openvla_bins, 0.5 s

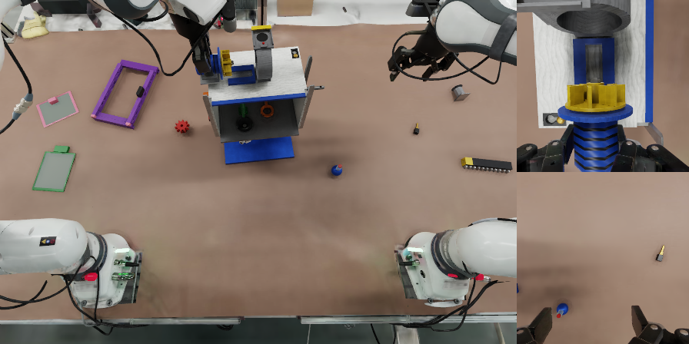R 413 -257 736, 1 35 94, 100 -1 0, 83. L -126 -266 661, 8 33 94, 11 94 -33, 44. Camera 935, -1 -35 -94

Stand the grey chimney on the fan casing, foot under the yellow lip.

128 128 128 128 128 128 246 128 128 128 128 128 128 13
